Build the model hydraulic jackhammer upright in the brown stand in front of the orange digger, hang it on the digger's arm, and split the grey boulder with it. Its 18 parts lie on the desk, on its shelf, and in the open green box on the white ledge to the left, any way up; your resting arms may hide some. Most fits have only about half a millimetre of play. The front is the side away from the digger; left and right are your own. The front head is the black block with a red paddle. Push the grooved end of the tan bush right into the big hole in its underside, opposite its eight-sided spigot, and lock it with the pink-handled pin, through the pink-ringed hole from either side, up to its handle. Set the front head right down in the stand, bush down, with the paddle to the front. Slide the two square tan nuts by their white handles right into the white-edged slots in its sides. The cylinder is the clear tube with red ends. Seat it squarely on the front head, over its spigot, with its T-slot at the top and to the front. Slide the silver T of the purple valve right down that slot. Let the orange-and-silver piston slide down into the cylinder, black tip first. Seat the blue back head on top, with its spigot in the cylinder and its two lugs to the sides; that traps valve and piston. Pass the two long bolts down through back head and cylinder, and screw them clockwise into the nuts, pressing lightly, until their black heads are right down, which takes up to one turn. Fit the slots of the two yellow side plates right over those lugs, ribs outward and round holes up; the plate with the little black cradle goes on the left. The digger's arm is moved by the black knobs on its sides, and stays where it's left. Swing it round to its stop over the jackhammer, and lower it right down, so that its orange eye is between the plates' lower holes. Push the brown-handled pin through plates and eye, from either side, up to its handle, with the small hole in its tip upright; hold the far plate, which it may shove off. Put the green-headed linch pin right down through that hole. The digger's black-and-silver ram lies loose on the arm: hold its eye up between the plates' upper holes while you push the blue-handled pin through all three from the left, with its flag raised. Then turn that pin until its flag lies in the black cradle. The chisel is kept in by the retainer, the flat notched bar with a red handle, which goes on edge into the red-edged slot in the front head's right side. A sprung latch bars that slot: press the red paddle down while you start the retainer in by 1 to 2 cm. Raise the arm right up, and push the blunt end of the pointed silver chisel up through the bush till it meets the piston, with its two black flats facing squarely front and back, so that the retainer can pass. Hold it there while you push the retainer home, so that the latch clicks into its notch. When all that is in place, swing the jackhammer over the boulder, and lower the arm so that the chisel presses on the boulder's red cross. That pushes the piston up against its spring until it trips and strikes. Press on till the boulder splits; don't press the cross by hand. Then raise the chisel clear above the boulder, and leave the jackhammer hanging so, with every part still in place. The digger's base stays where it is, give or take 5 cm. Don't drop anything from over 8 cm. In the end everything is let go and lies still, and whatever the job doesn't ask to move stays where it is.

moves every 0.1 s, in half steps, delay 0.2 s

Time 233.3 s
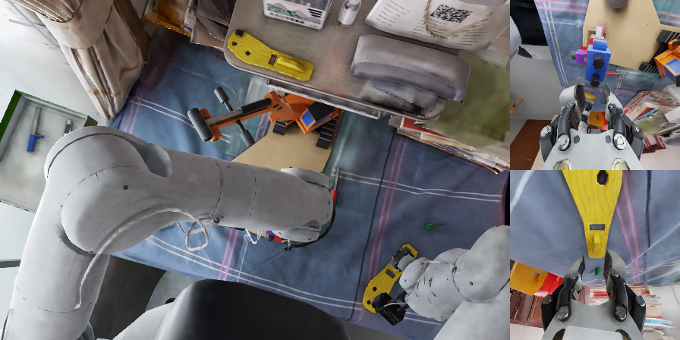C580 R591789241513598514425501567034e582649242 L517741267500600500509500600029e460624266

L500500498498396500500e479526529
L501500496498396498500
L502500498500398498500
L501500496500398498500
L498500492498398498500e490516512
